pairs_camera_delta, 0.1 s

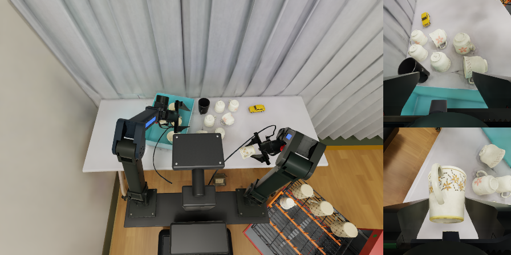R 300 123 917, -58 25 78, -39 -92 0, 55. L -16 -46 945, 77 11 62, -4 99 -12, 84. Camera 993, 0 -47 -88

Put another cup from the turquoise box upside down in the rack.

R: position x=+28 y=+26 z=+0 rotation rx=+4.4 ry=+2.5 rz=-5.8 grip=-41 | L: position x=-13 y=+5 z=+15 rotation rx=-4.3 ry=-5.5 rz=-0.5 grip=+1
